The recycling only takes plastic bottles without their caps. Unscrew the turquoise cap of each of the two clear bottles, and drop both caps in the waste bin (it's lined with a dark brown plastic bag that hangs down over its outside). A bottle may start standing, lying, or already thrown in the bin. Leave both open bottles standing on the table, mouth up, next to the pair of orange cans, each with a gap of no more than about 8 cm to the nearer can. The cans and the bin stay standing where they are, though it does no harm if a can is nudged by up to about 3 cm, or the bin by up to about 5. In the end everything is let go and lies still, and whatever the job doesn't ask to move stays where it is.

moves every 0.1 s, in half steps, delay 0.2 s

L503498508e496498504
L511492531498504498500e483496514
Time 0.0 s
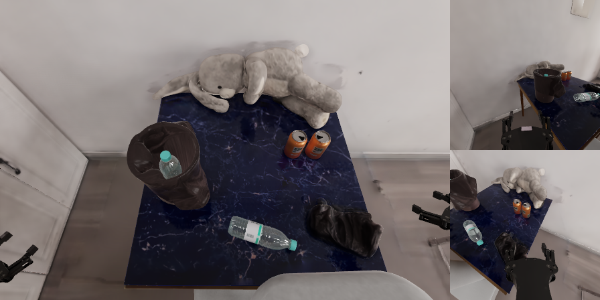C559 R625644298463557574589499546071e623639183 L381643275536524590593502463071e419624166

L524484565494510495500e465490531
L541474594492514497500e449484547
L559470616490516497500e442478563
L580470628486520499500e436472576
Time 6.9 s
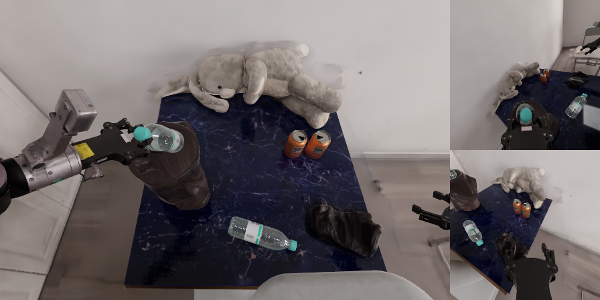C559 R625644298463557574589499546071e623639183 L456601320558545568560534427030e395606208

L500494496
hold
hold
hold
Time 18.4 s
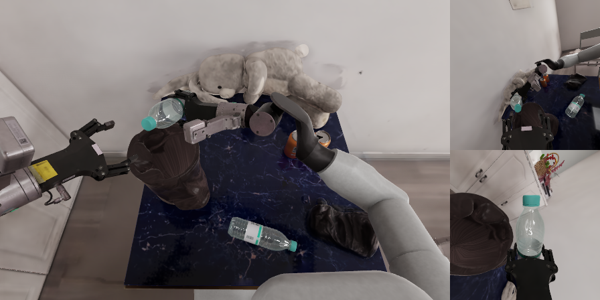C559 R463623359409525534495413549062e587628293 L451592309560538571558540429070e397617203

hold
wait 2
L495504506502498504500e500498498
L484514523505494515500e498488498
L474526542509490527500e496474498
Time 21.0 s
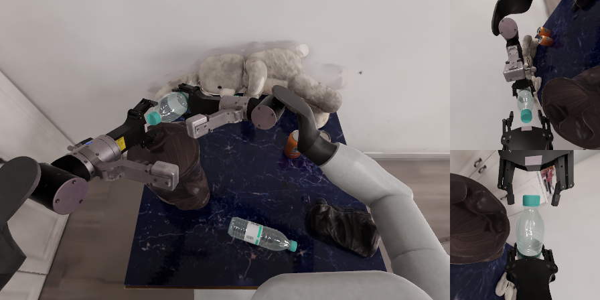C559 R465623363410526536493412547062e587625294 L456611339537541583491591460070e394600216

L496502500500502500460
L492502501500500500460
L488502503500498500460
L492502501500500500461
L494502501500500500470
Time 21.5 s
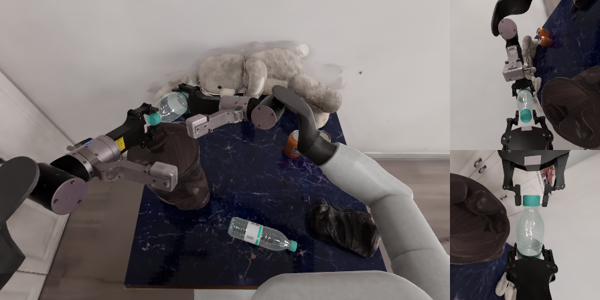C559 R465623363410526536493412547062e587625294 L456611339538541583491591460035e394600215

L494502501500498500470
L496500502500498500470
L496500502
L496500502
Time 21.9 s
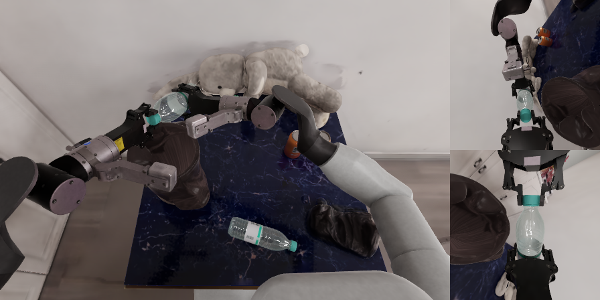C559 R465623363410526536493412546062e587625294 L456611339538541583491591460030e394600215

L496500502484482462490
R502502500 L496500502467464426490
L498500502462458418490
L498500500462458418490
R502502502 L500500500462460418490
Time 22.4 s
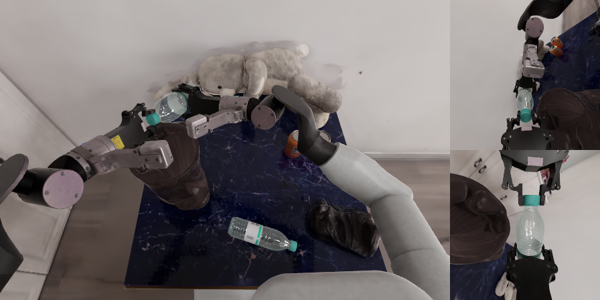C559 R465623363410526536493412546062e587625294 L455611339538541583530579447030e394600215

L500500498462460418490
R503502506 L500498498464460420490
R503504506 L500498498465462426490
R502502504 L500500500478476454490
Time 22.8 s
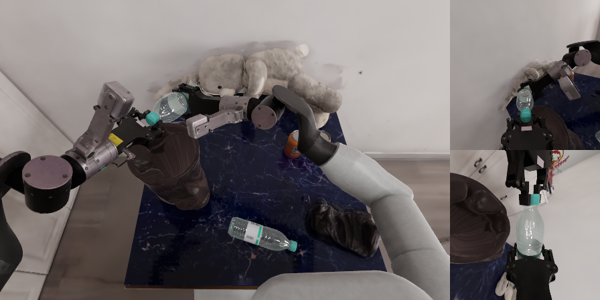C559 R465623363410526536493412546062e587625294 L455611339538541583582526450030e394600215

R502502504 L500500500479476452490
R502502504 L502498498469466429490
L500498500479476452490
R500500502 L498498498493494487490
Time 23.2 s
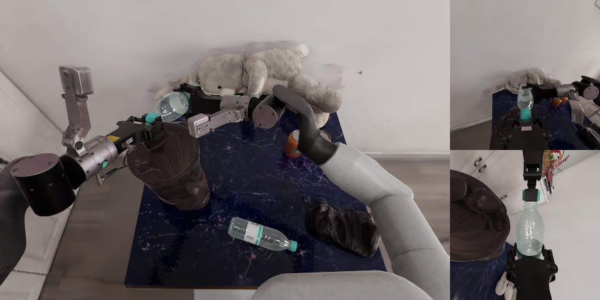C559 R466624364410526536493412546062e587625294 L455611339538541583592475470030e394600215

L500496496
R500500502 L498496496
L499494494
R500500502 L501494494
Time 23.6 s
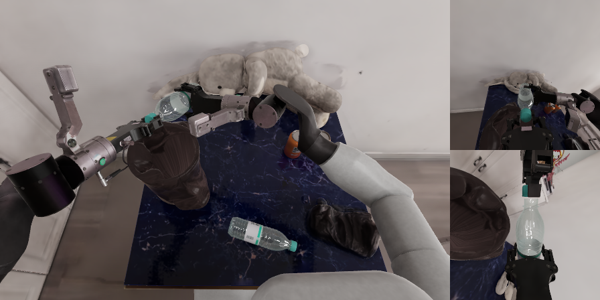C559 R466624365411526536493412547062e587625294 L455611338538541583590461478030e394601214

L503492494
R500500502 L503492494
R500500502 L501490494
L502492496
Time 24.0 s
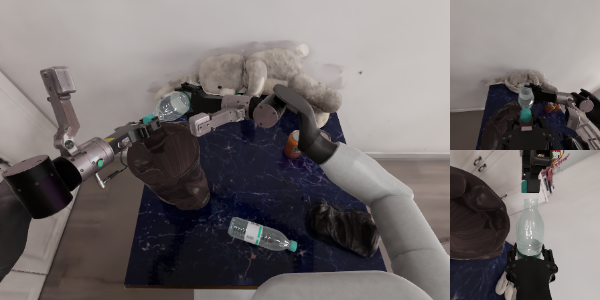C559 R466624365411526536493412547062e587625294 L454611337538542583590461479030e394601213

L504494498
L504494498
L504494498
L504494498
L504496498
hold
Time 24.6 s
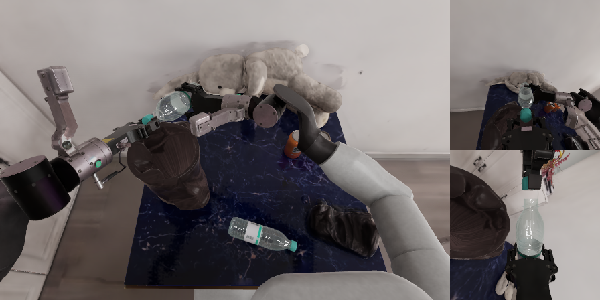C559 R466624366410526536493412547062e587625294 L454611337538541583590461478030e394601213

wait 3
R498498502498502504490e500504498
R498498504494504516490e499520494
R501502510487510529490e498542484
R510508519478516540490e497560474
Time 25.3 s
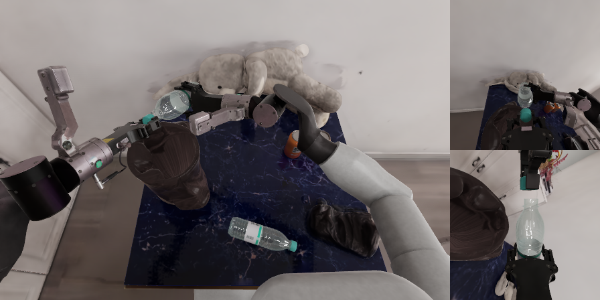C559 R466623366410524537496412547062e587626294 L454610337538541583590461478030e394601213

R525514531473522550490e496574463
R548528545468530557490e497584451
R577550558464540561490e498590440
R606576567460548560490e499590430
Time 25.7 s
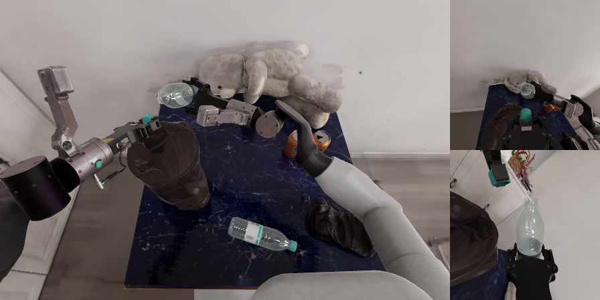C559 R470622372412501547530424557062e586638288 L454610337538541583590461478030e394601213

R634608565458554556490e498586419
R657638556457558550490e500580414
R669660539456560542490e501570412
R671670517456558534490e500560414
